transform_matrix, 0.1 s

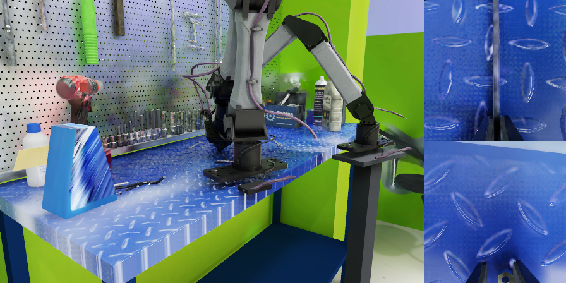R 417 42 14, 36 20 -91, 47 -88 -1, 16. L 267 130 15, 56 -23 -80, -36 -93 2, 4. Camera -555 672 241, 83 -52 -21, -53 -85 -1
right matrix: 0.806 0.469 0.362 0.417 0.425 -0.883 0.198 0.042 0.413 -0.006 -0.911 0.014; gripper: 0.016
left matrix: 0.746 -0.361 0.559 0.267 -0.279 -0.932 -0.230 0.130 0.604 0.015 -0.797 0.015; gripper: 0.004

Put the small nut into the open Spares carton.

right matrix: 0.826 0.454 0.334 0.411 0.419 -0.891 0.173 0.036 0.377 -0.003 -0.926 0.004; gripper: 0.011
left matrix: 0.758 -0.330 0.563 0.267 -0.262 -0.944 -0.200 0.136 0.597 0.004 -0.802 0.011; gripper: 0.019
